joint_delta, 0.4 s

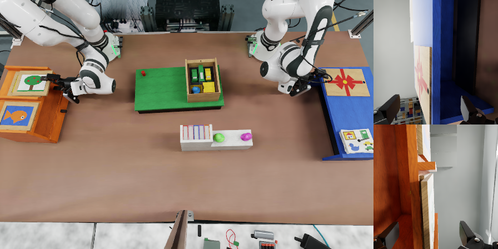R joints -44 26 59 -148 -80 65 79, 342 -705 205, -5 -100 0, -1 0 100, 89. L joints 5 -4 -16 -159 71 104 -66, 326 709 182, -1 94 -35, 0 -35 -94, 89. Camera 853 32 1049, -32 -1 -95, 0 100 -1

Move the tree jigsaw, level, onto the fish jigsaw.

R496498505496501506497500 L500500500500500500500501
